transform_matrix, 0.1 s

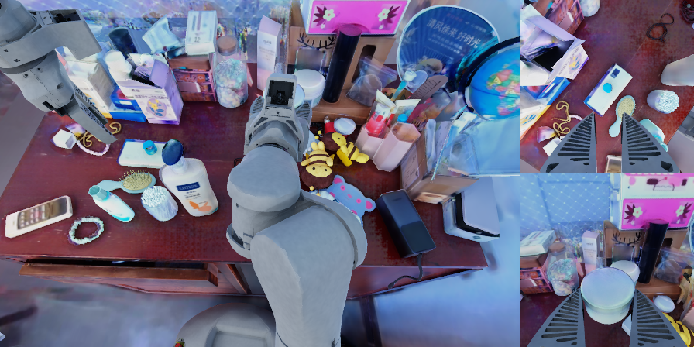R 690 -78 154, 87 -2 -49, -2 -100 -1, 84. L 589 272 150, 6 -7 -100, -76 -65 0, 45. Base. Camera 303 -86 567, 47 7 -88, 13 -99 -1
right matrix: 0.494 -0.024 0.869 0.690 -0.019 -1.000 -0.017 -0.078 0.869 -0.009 -0.494 0.154; gripper: 0.084
left matrix: 0.650 -0.758 0.058 0.589 -0.755 -0.653 -0.067 0.272 0.089 0.000 -0.996 0.150; gripper: 0.045
base: 0.000 0.000 0.000

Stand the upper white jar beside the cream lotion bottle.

right matrix: 0.499 0.115 0.859 0.652 0.041 -0.993 0.109 -0.058 0.866 -0.019 -0.500 0.145; gripper: 0.070
left matrix: 0.649 -0.758 0.058 0.589 -0.755 -0.652 -0.068 0.272 0.090 0.000 -0.996 0.150; gripper: 0.046
